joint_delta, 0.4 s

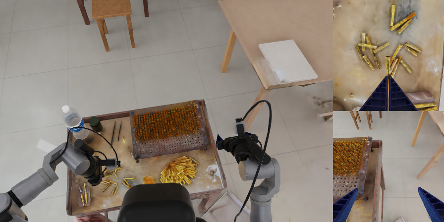R joints -9 -26 -21 -125 -38 78 -94, 455 -339 194, 79 11 -60, 13 -99 -1, 103. L joints -46 70 -51 -105 78 70 131, 343 236 70, 1 -22 -98, -100 -8 0, 4. Camera 6 -50 1248, 48 -2 -88, -6 -100 -2

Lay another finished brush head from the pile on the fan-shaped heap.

L460422482468445536340496
